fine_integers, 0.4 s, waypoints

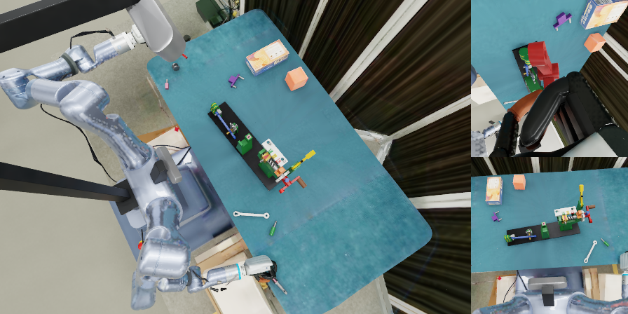R 199 -514 11, 13 -58 -80, 98 20 1, 24, tips -36 94 113, -58 115 139, -43 77 79, -57 76 66, -73 78 56. L 294 435 276, 46 -62 -63, 87 15 47, 14, tips 12 97 114, 35 117 140, 30 83 80, 44 81 69, 59 84 56. Camera 197 -224 1051, 12 20 -97, 87 -50 0
19907,-51441,1074,16385,20065,-5364,2392,-3589,9428,11328,-5813,11514,13900,-4263,7705,7872,-5692,7618,6614,-7256,7810,5641,29416,43547,27579,16197,15786,-1505,1443,1156,9684,11427,3464,11721,13955,2997,8345,7975,4444,8142,6928,5855,8427,5629

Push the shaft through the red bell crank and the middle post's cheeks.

19962,-51408,1038,16461,19947,-5351,2069,-3546,9473,11250,-5799,11412,13867,-4263,7705,7872,-5692,7618,6614,-7255,7810,5640,29418,43507,27594,16200,15791,-1507,0,1175,9659,11478,3463,11716,13953,2997,8345,7974,4441,8143,6923,5854,8427,5628
